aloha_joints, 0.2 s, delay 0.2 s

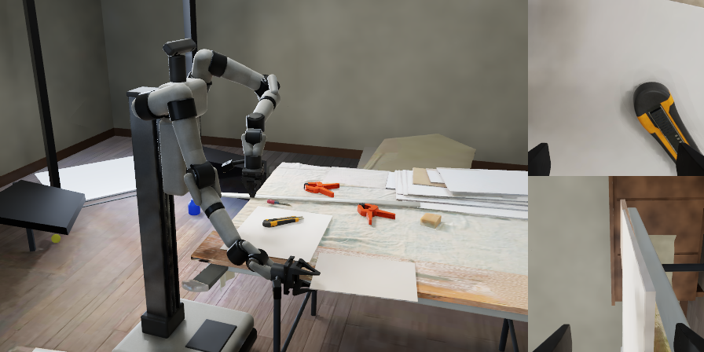R joints -15 3 35 -39 70 24 -40, 603 -340 20, 100 -3 0, 0 1 -100, 47. L joints -64 26 -83 -117 -30 9 -78, 300 -69 161, 0 0 -100, -25 97 0, 59. Camera 925 -1648 836, -33 88 -34, 94 35 0
[-1.119, 0.460, -1.447, -2.041, -0.528, 0.153, -1.358, 0.65, -0.258, 0.046, 0.607, -0.689, 1.222, 0.413, -0.690, 0.52]

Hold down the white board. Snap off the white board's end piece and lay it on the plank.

[-1.119, 0.460, -1.447, -2.041, -0.528, 0.153, -1.358, 0.66, -0.250, 0.046, 0.611, -0.712, 1.219, 0.415, -0.680, 0.54]
